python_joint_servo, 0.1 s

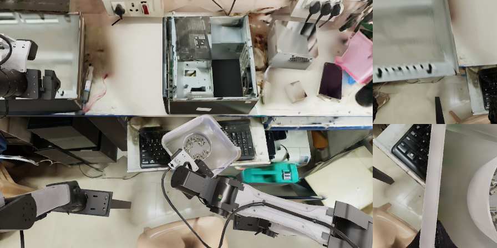R joints 75 73 41 -28 15 20, 122 -30 188, 38 39 -84, 76 -65 4, 5. L joints 13 78 100 -84 6 10, 277 358 411, 47 0 -88, 1 -100 1, 94. Camera 6 -36 1009, 31 2 -95, 9 -100 1
right.servo_j([1.311, 1.278, 0.715, -0.480, 0.264, 0.350])
right.gripper.move(0.005)
left.servo_j([0.226, 1.354, 1.737, -1.472, 0.113, 0.182])
left.gripper.move(0.094)

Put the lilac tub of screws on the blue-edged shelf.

right.servo_j([1.155, 1.092, 0.558, -0.606, 0.324, 0.380])
right.gripper.move(0.000)
